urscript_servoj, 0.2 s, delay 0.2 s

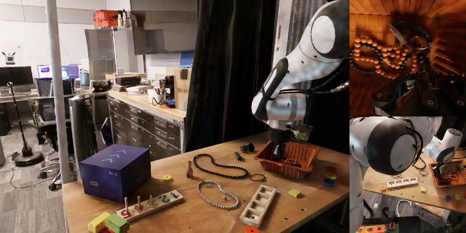R joints -20 29 -23 -111 17 137 -63, 467 -411 24, -1 0 -100, -18 98 0, 7. Camera 128 478 466, 70 -67 -25, -69 -72 -3
servoj([-0.3454, 0.5143, -0.3971, -1.9290, 0.2905, 2.3877, -1.1056])
rq_move(232)

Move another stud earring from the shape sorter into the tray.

servoj([-0.3507, 0.5087, -0.3944, -1.9130, 0.2935, 2.3747, -1.1076])
rq_move(185)
